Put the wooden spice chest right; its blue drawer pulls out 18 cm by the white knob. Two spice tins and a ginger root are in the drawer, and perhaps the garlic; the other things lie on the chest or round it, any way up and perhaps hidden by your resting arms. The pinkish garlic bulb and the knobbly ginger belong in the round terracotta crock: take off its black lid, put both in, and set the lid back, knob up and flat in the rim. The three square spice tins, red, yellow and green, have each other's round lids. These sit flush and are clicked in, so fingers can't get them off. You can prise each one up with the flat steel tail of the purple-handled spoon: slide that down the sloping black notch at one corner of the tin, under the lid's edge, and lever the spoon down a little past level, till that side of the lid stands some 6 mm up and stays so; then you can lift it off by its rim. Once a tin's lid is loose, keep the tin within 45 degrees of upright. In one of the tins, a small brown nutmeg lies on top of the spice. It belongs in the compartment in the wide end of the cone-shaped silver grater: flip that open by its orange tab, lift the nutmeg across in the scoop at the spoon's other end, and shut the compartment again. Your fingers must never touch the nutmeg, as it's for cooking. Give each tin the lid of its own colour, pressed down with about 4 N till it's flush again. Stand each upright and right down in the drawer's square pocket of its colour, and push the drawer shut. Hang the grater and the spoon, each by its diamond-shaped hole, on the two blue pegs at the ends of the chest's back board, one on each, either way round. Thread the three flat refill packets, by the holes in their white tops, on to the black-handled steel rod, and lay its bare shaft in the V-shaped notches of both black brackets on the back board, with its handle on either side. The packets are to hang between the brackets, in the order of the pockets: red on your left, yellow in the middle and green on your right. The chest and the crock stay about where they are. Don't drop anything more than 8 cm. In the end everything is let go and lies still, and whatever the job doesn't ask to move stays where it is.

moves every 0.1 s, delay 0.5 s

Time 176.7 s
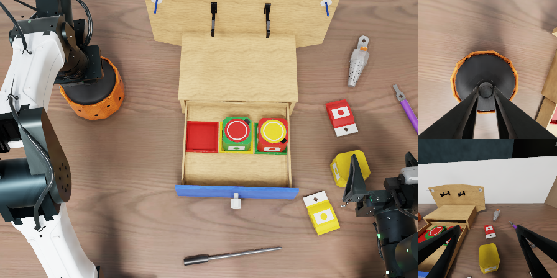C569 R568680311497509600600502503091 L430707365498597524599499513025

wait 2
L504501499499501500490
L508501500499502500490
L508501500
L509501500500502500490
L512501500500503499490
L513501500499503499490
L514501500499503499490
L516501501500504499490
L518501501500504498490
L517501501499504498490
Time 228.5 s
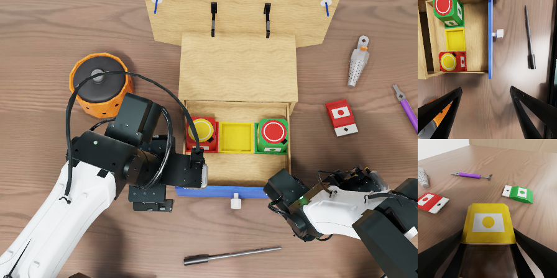C569 R572720306572553544553499415060 L477697307530594514497516401082

hold
hold
hold
hold
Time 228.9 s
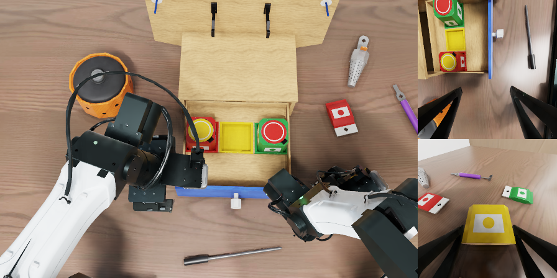C569 R572720307572553544553498415078 L477697307530594514497516401082

hold
R496497505502501503500
R492493509504501505500
R495484508503501505500
R499475506502502504500
R500469504501502505500
R500467505500502506500
R500474505496501513500
R499481505492500519500
R498489503486499524500
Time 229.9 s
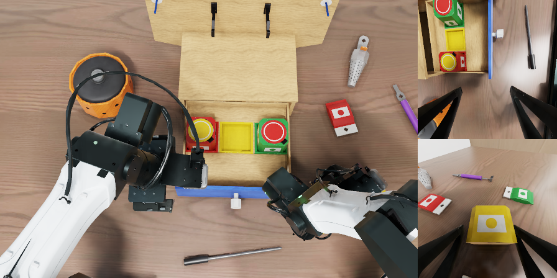C569 R571718307572553545553499415078 L477697307530594514497516401082

R497495502482496527500
R495501501479495530500
R492504500478493531500
R489503501478492533500
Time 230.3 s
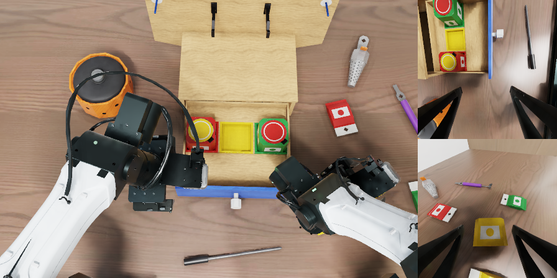C569 R573708308568560542550504413078 L477697307530594514497516401082

R487500502480491536500
R486498505482492538500
R485498505482492539500
R484497506483492541500
